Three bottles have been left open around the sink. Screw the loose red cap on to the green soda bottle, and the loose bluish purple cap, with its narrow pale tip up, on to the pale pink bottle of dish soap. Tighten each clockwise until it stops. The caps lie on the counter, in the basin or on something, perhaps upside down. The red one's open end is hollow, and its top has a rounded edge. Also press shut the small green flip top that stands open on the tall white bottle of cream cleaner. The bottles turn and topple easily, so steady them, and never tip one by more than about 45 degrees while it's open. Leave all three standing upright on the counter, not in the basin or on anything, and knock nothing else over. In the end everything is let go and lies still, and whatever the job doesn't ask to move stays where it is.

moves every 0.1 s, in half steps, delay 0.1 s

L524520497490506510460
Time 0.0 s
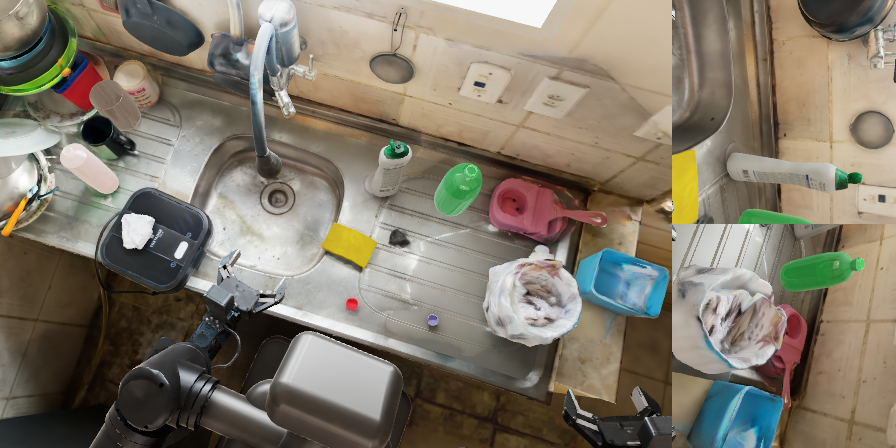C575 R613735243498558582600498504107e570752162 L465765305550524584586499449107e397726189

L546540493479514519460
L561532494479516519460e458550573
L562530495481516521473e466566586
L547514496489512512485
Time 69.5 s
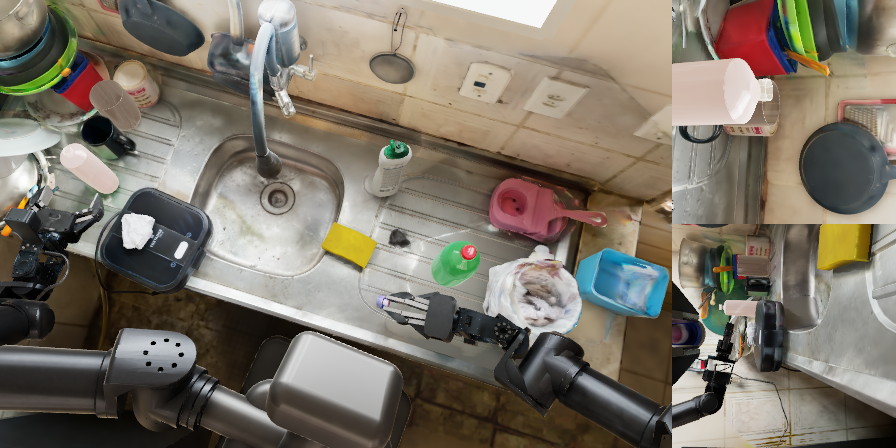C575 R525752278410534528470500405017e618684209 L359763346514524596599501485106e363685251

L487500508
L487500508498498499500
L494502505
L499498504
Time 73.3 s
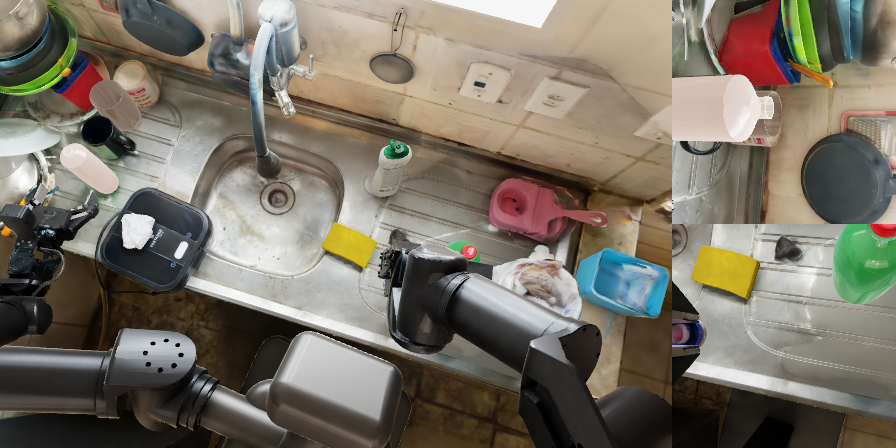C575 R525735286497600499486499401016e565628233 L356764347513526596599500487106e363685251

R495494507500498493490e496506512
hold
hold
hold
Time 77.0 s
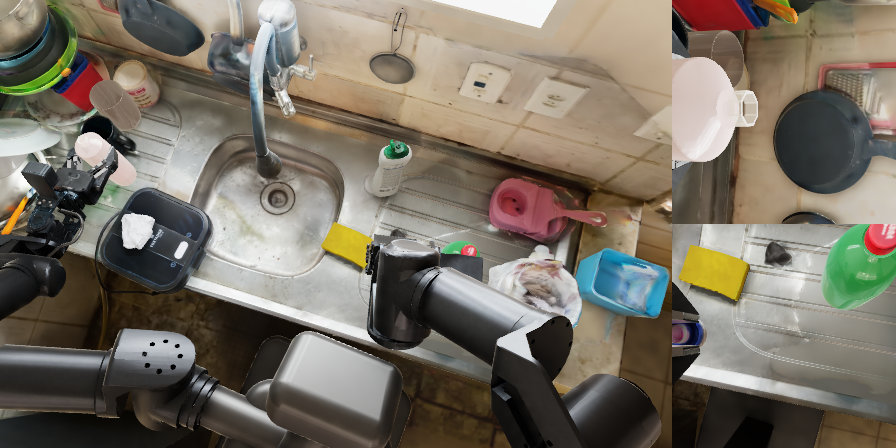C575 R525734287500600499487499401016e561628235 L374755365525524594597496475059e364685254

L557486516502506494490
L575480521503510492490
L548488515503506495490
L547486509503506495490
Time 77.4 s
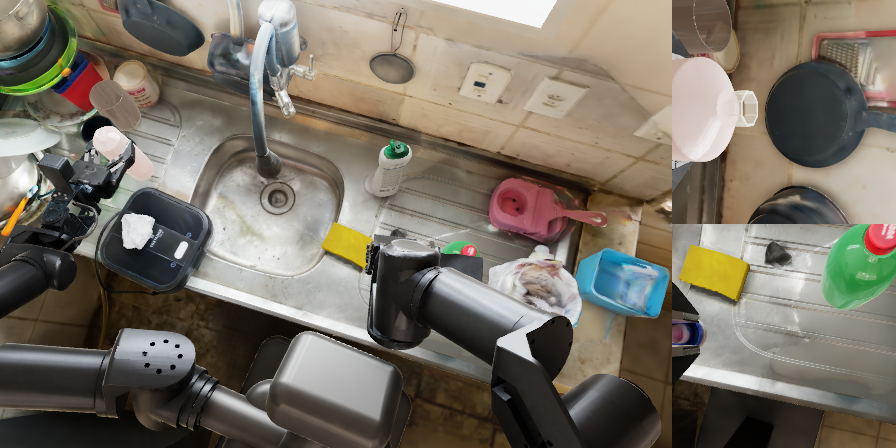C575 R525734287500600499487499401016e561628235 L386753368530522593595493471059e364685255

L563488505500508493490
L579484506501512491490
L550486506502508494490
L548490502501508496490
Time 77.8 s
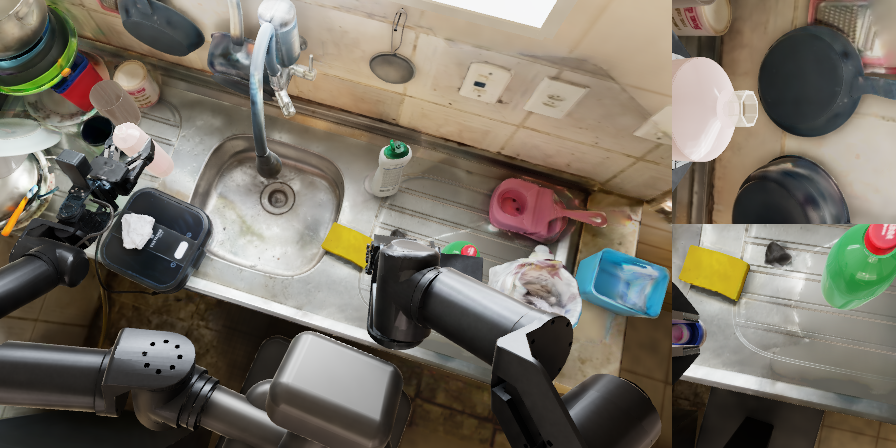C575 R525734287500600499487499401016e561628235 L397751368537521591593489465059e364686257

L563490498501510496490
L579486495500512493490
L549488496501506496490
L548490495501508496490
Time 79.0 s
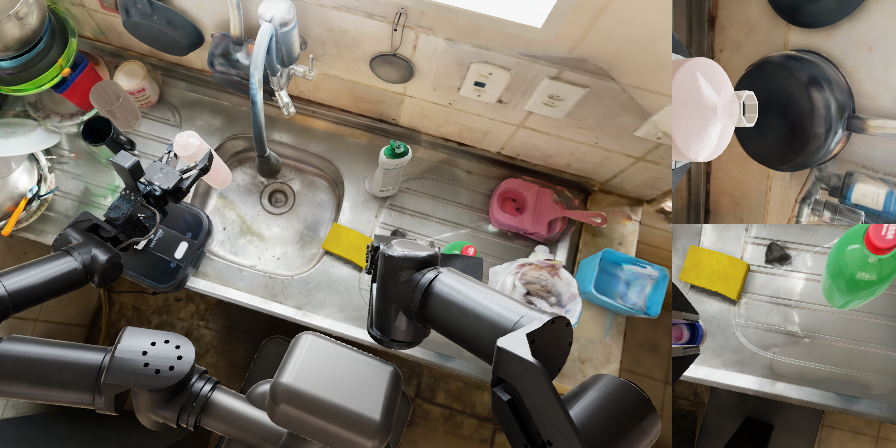C575 R525734287500600499487499401016e561628235 L431749361555519581584480449059e365688260

L549502461497510498490
L561504452498514496490
L534504473500508497490
L529506466497508498490
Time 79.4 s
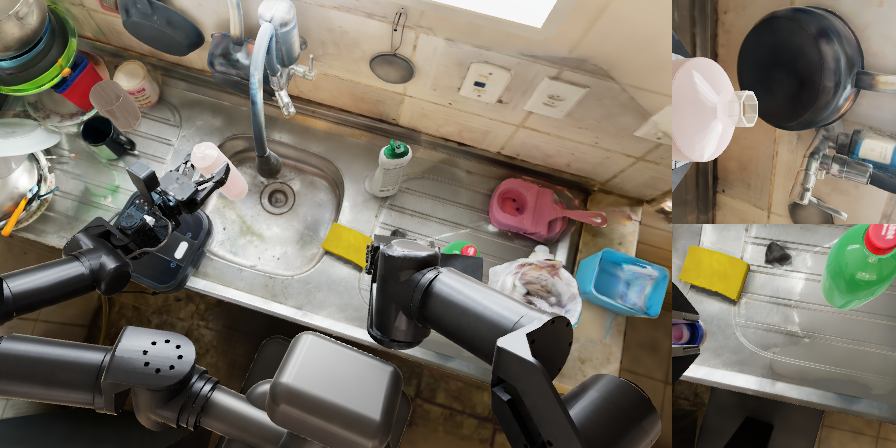C575 R525734287500600499487499401016e561628235 L440749353561520577579478443059e365688260

L536508449497510498490
L528506456498508499490
L524510456497508500490
L529510445497512500490
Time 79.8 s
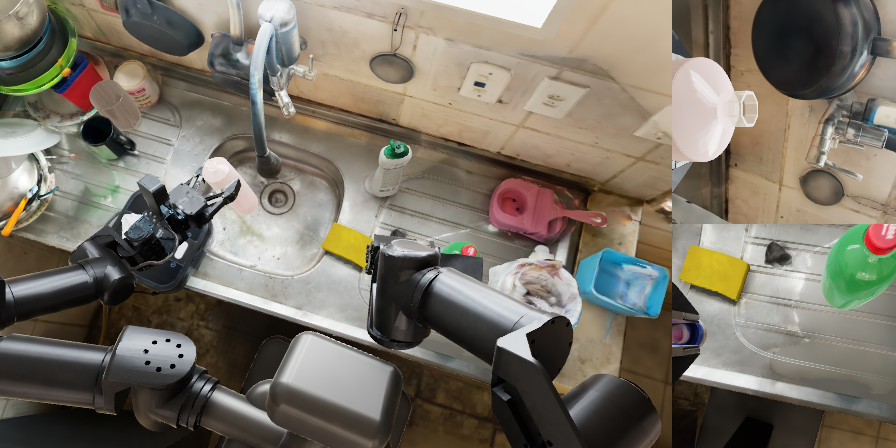C575 R525734287500600499487499401016e561628235 L445751346565521573576477439059e365687260

L533514435497514500490
L520508461499508502490
L525508464499506502490
L539508452500510503490
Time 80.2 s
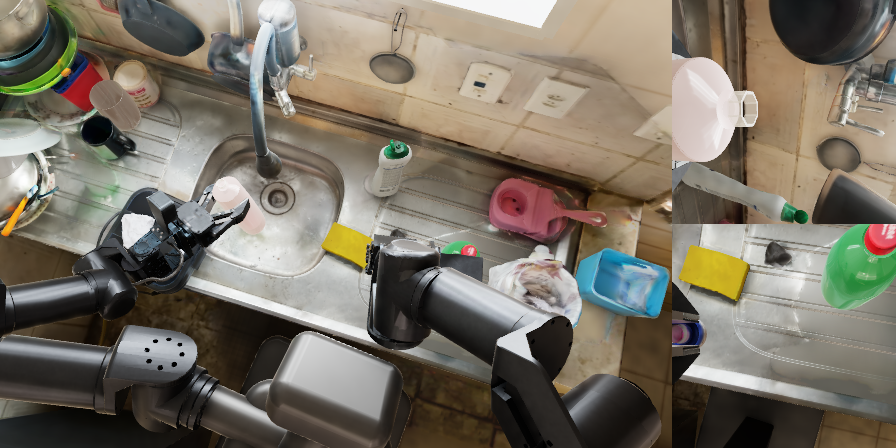C575 R525734287500600499487499401016e561628235 L451753335570523568571478433059e364687259

L547510443499512502490
L529506466497508500490
L535504471499508502490
L550504464502508504490
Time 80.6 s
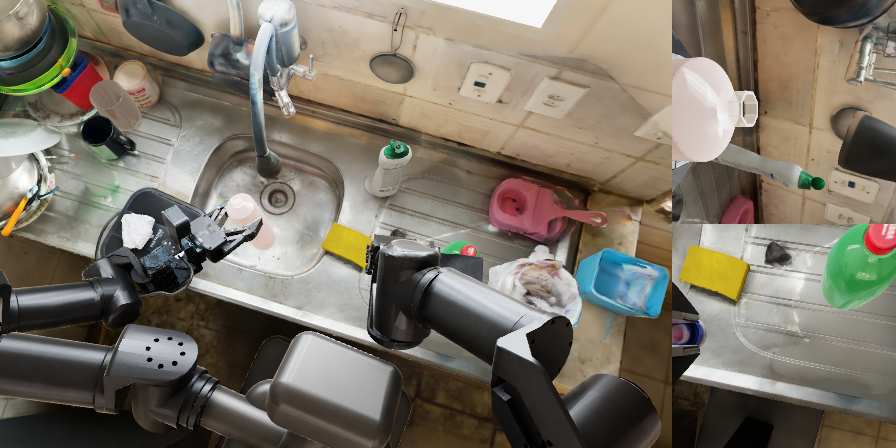C575 R525734287500600499487499401016e561628235 L458755327574524563568479429059e365687260

L565502456502512501490
L540502472500508500490
L540502474500506500490
L555504467500508503490
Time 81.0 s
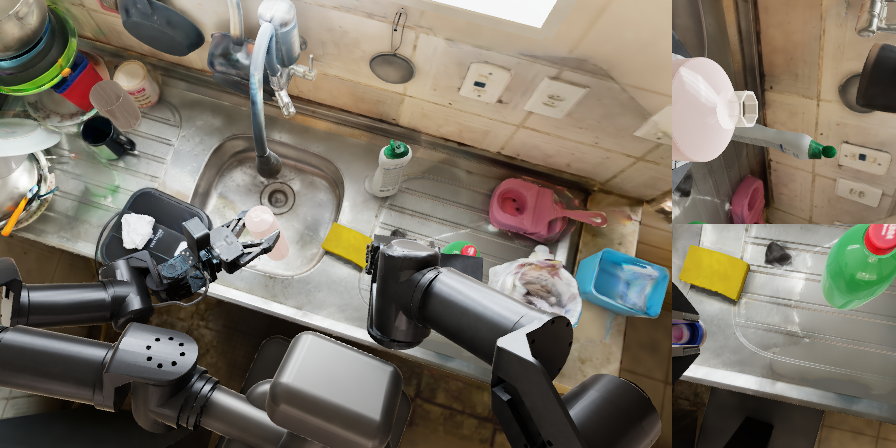C575 R525734287500600499487499401016e561628235 L467756321576525559564482425059e365690263

L570500459502512501490
L543496477503508500490
L545496478503508500490
L558500473503508502490
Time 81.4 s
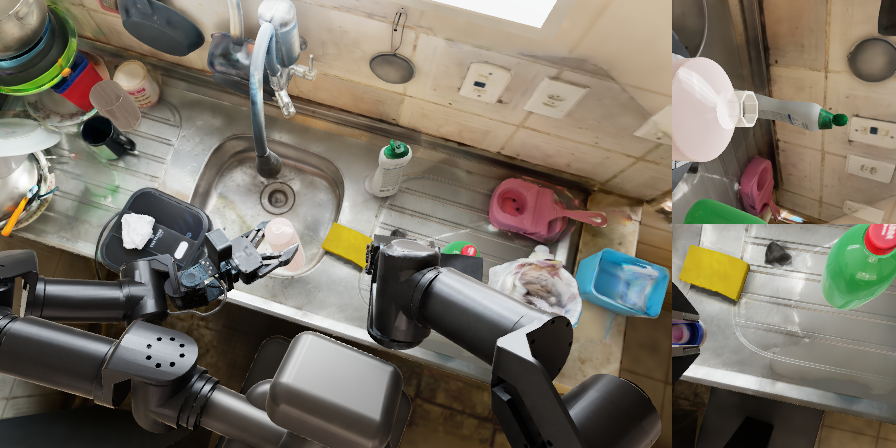C575 R525734287500600499487499401016e561628235 L477757315579527555560484422059e367695269

L571494465504512501490
L545492478504508498490
L544496479504506498490
L557502471504508501490
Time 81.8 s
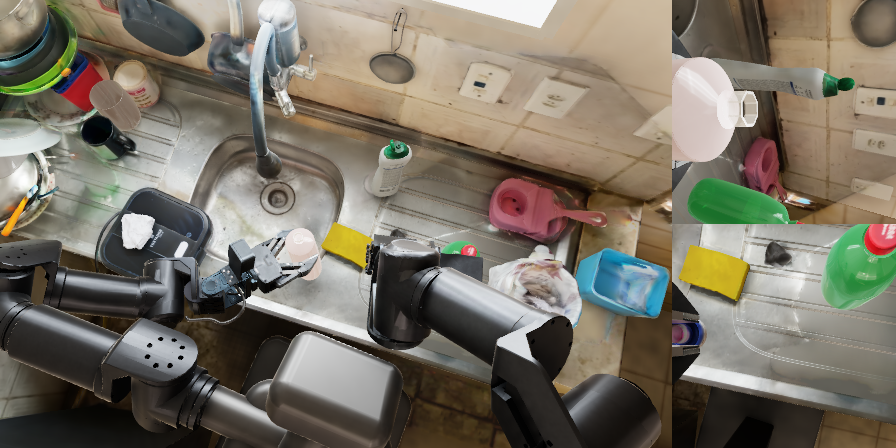C575 R525734287500600499487499401016e561628235 L489758309581527552556487418059e371702276

L570502463504512501490
L545496478503508500490
L545496478503508500490
L558500473504508501490
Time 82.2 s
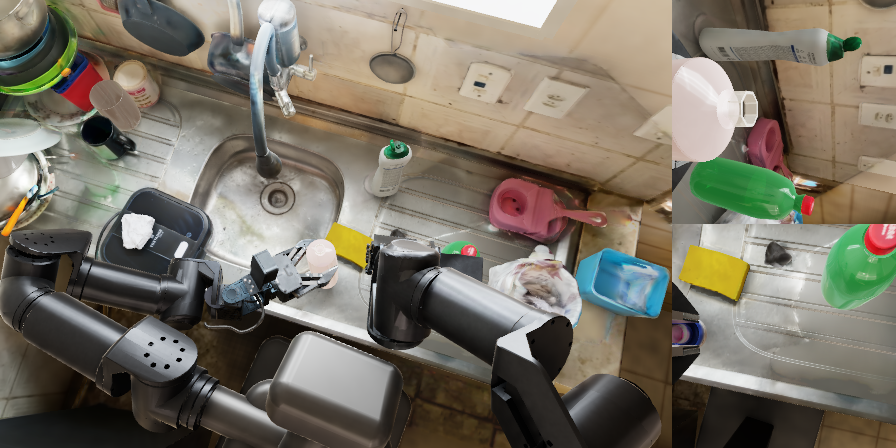C575 R525734287500600499487499401016e561628235 L498759304584527547552489415059e376708283

L569498465506510499490
L544498479504506498490
L544500479504506501490
L556506476506508502490
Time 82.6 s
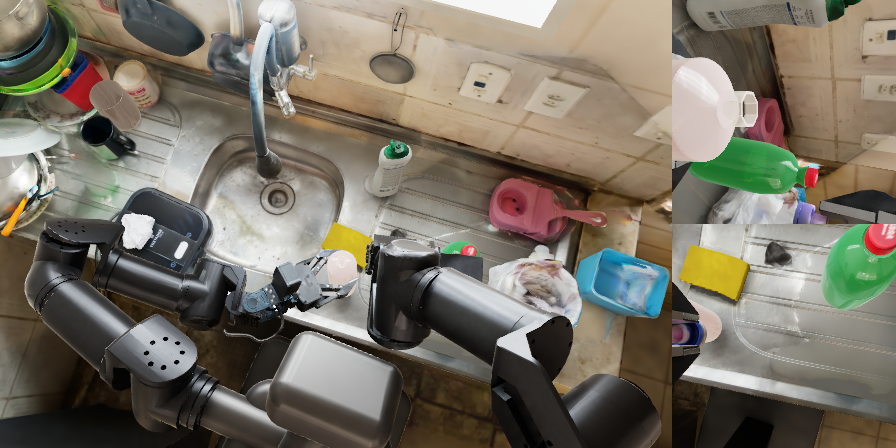C575 R525734287500600499487499401016e561628235 L509761298585527544547493412059e384716291

L569502468506512499490
L541502483504506501490
L539504486504504501490
L545508485504506501490
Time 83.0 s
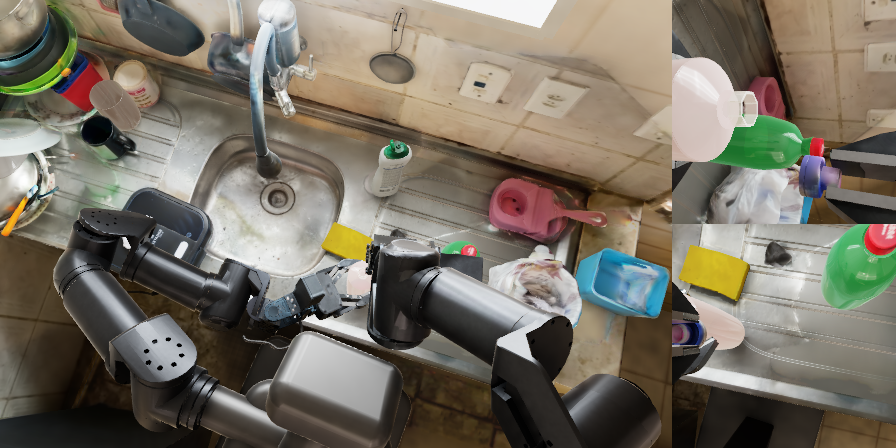C575 R525734287500600499487499401016e561628235 L519762293587527540543497410059e394722296

L545506481504506498490
L535504488504504501490
L527504490
L521506495503502500490
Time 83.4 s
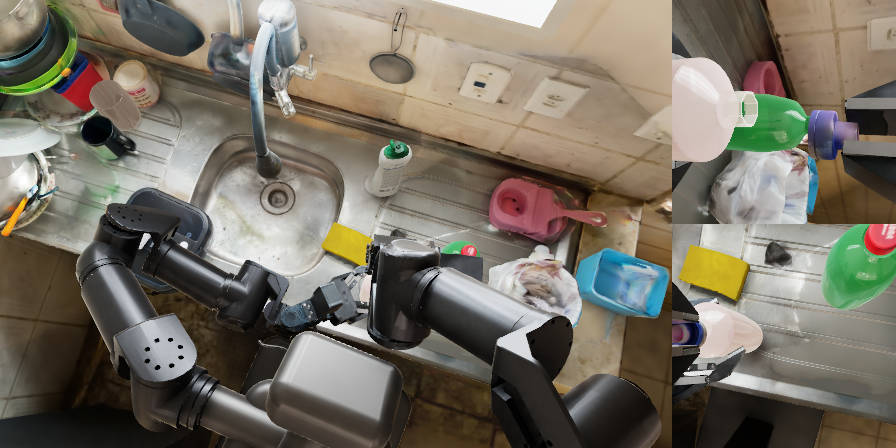C575 R525734287500600499487499401016e561628235 L526764290589527538540499408059e400726299

L515510496
L512512496
L508506496
L504506498
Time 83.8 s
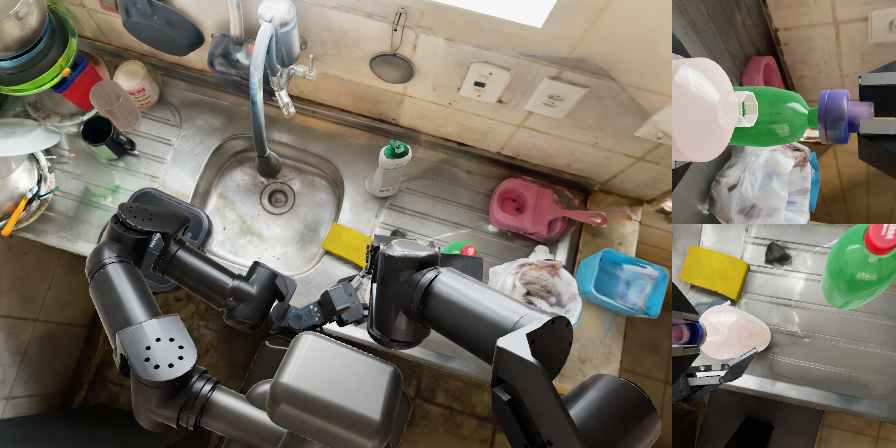C575 R525734287500600499487499401016e561628235 L529766289589526538539500408059e404728300

L500512500
L500516500
L501514498
L501506498
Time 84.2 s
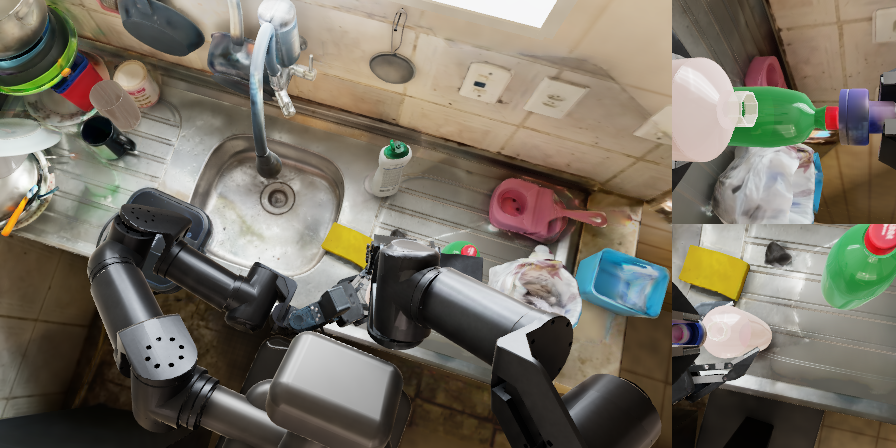C575 R525734287500600499487499401016e561628235 L529768289589526538539500408059e404729300

hold
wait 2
R500522503e509514519
R501560506e528542554
R498570503e532552562
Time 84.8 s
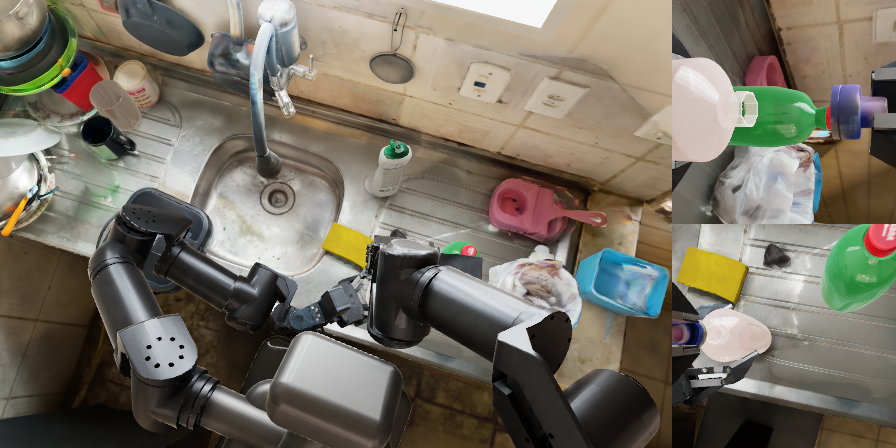C575 R525737288501600501487501401016e562629237 L529768289589526538539500408059e404729300

R493542495e519532535
R495512497
hold
hold
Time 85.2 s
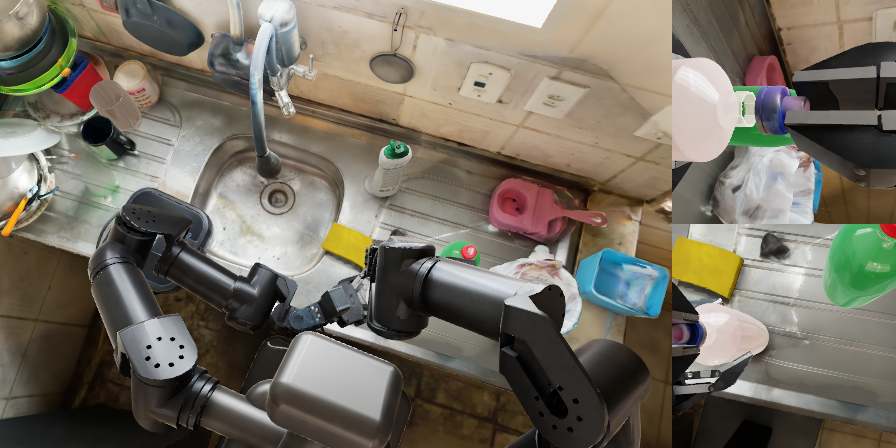C575 R525744288500600499487499401016e565635244 L529768289589526538539500408059e404729300

hold
R500502500
R500504500
R500506500
R500506500e522522513
R501508498e527526517
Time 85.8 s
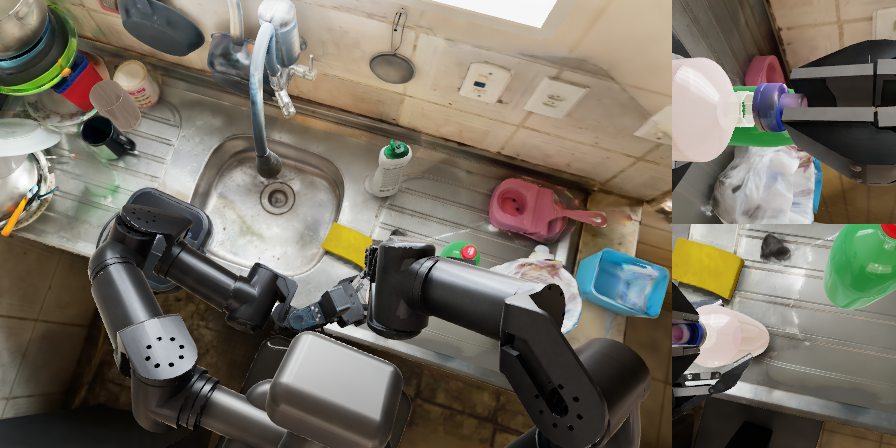C575 R525744288500600500487500401016e566636244 L529768289589526538539500408059e404729300

R495506497
R497504498
R498504499
R500506500e516518511
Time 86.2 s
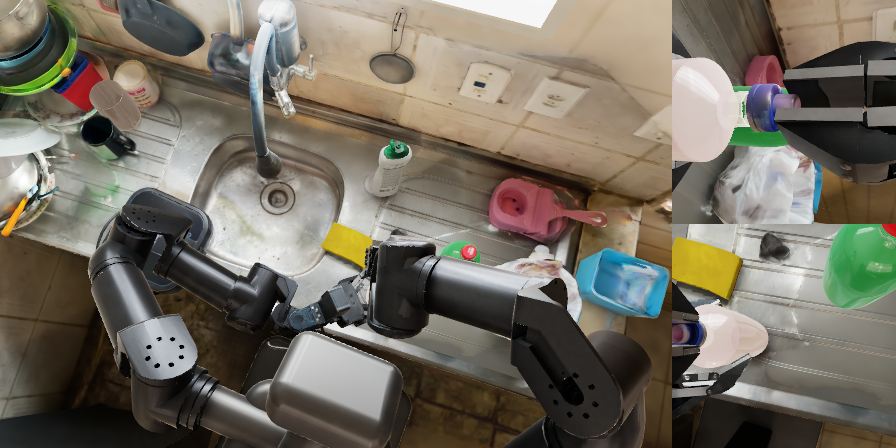C575 R525745288500600500487500401016e569639247 L529768289589526538539500408059e404729300

R498506499e520522514
R495506497
R498506499
R500506500
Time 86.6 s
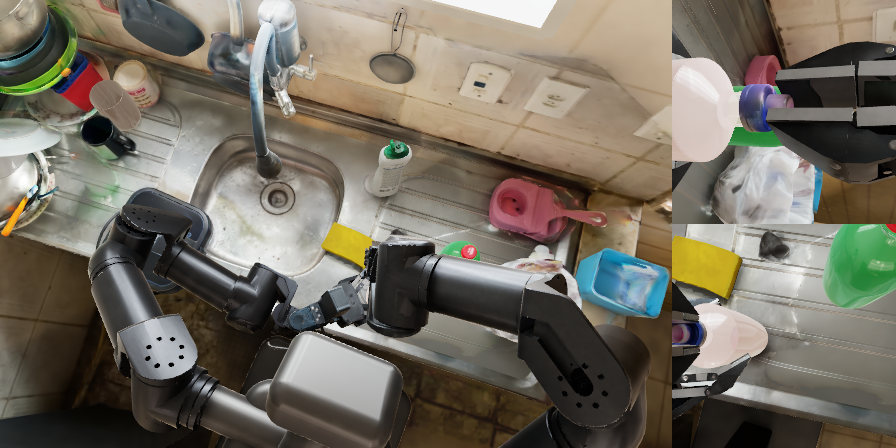C575 R525746288500600499487499401016e571642248 L529768289589526538539500408059e404729300

R500506500
R500506500e515520510
R500506500e516522511
R500506500
